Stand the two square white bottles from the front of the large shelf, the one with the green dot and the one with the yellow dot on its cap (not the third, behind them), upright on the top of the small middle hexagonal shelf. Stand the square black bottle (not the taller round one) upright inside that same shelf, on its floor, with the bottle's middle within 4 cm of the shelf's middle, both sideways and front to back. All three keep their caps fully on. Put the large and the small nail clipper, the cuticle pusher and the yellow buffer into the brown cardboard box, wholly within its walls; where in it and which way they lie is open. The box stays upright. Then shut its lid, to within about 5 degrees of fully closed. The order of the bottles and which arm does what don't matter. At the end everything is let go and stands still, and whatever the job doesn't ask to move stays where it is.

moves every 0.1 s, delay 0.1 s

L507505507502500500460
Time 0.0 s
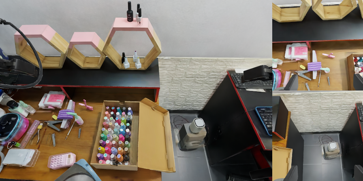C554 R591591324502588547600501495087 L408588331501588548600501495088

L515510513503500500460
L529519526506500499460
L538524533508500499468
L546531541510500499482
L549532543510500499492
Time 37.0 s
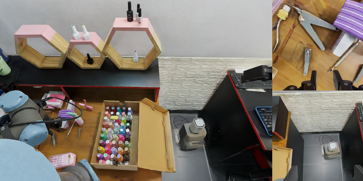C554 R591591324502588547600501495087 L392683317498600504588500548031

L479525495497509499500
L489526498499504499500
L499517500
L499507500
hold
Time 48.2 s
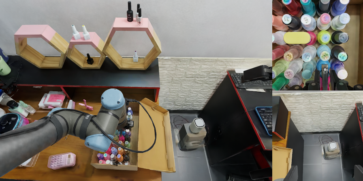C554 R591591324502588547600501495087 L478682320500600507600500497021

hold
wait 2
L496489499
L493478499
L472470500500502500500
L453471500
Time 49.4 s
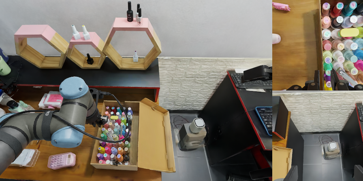C554 R591591324502588547600501495087 L448666319500600506600500491021

L431511499499504500500
L434525499499503500500
L436531499499503500500
L438537499499503500500
L439537499499503500500
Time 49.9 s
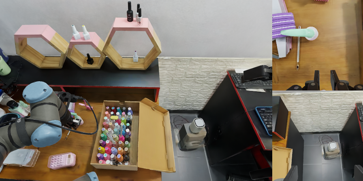C554 R591591324502588547600501495087 L417674319500600504599500486021

L456538500
L472539500499502500500
L490535501
L495530500
L500517500
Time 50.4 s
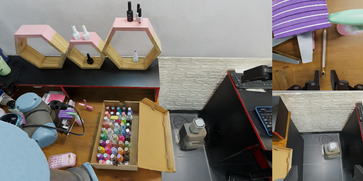C554 R591591324502588547600501495087 L402691319501600503598500482021

L500507500
hold
hold
L499506501
L500513501
L500515501
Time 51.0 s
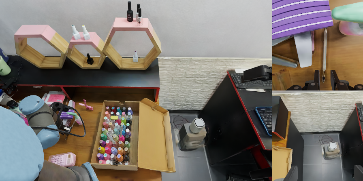C554 R591591324502588547600501495087 L402695320501600503598500482021

L501511500
L500508500
L500508500
L500505500
L500502500
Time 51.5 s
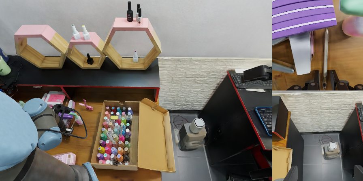C554 R591591324502588547600501495087 L402700320501600503598500482021

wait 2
L500501499
hold
L500501500500500500479
L500500500500500500479
L500500500500500500481
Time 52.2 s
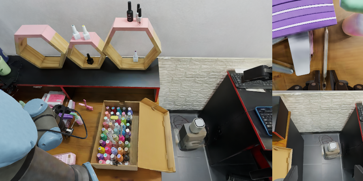C554 R591591324502588547600501495087 L402700320501600503598500482013

L500500501501500500495
L500500500500500500495
L500500500500500500495
hold
hold
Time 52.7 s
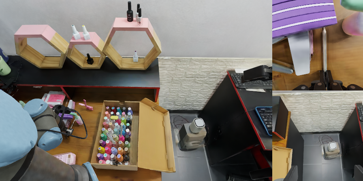C554 R591591324502588547600501495087 L402700319501600503598500482006

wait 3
L499492496
L499484492
L497480481
L496483473
L494482469
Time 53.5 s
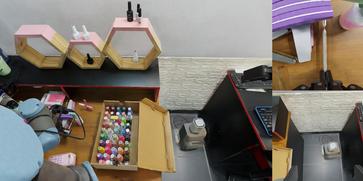C554 R591591324502588547600501495087 L401695315500600503598500482006

L495479472
L496477480
L498477487
L499485494
L499493498
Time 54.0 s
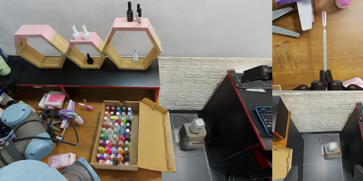C554 R591591324502588547600501495087 L400686306500600503598500482006

hold
hold
R497507501501498501460 L499488500
R495513502503495502460 L499476499
R489528505506491503460 L508464498500506500495
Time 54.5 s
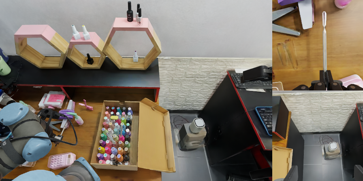C554 R590592324500588548600501497079 L399682305501600503598500482006

R486537507507488504460 L518463497500513500495
R480552509510483506460 L532469496501523500495
R478559510511480507460 L540477495501528500495
R475565510513478508468 L545483494500532500495
R474566511513478508485 L545483495500532500495
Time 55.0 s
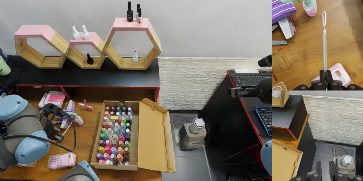C554 R582613328480579558597508522012 L411669303502600503589500455006

R474567511513477508493 L545486495500532500495
R475567511512477508500 L545488494500532500495
R475567510512478508500 L546494494500532500495
R475567510513478508500 L545496494500532500495
R474568509513478508500 L547502494500532500495
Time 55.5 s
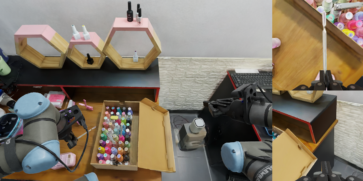C554 R570643333450562560582512556000 L432664301503600502556500417006

R475567509513478508500 L547504494500532500495
R475567509512478508500 L547507494500531500495
R475567510513478508500 L547509494500532500495
R475564510512478507500 L540519495500527500495
R476562508512479507500 L532527496500522500495
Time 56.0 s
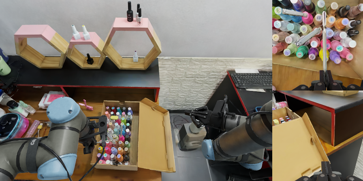C554 R559673338424543548555506583000 L453666298504600501509500400006

R479555508508486505500 L517533497499511500495
R481551507505493503500 L508532498499504500495
R480546506 L501525499
R480547506 L501517499
R483539505 L500511499
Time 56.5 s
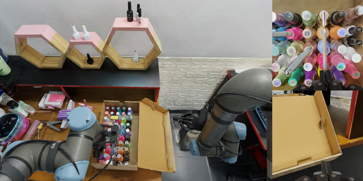C554 R549697341414534539541500591000 L459679297504600500495500400006

R487532504 L500511499
R493516502 L500507499500501500514
R497507501 L500503500500501500512
L500500499500501500512
hold
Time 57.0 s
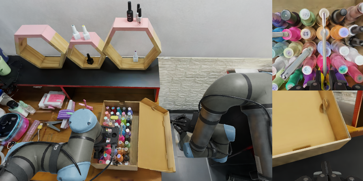C554 R545707343414534539541500591000 L459682297504600500495500400017

hold
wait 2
R492503504 L500488500
R484506507 L499474500
R478507509 L482461506501499500513
R478506508 L465460509501499500513
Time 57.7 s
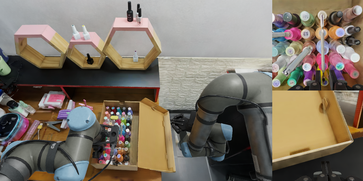C554 R541708345414534539541500591000 L459676297504600499494499400018

R491496505 L445466516501499500512
R504488501 L438472519
R515479499 L434477526500500500540
R516477499 L436478531500500500540
R517473499 L440480539500500500540
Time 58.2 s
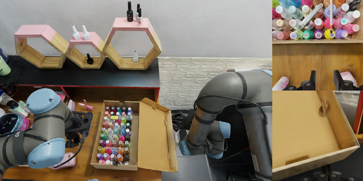C554 R541704346414534539541500591000 L434663305504600500495500400039

R517470499 L443481544500500500540
R516465499 L449483545500500500531
R515461499 L453484543500500500519
R512455499 L465488532500500500507
R510451499 L474491524
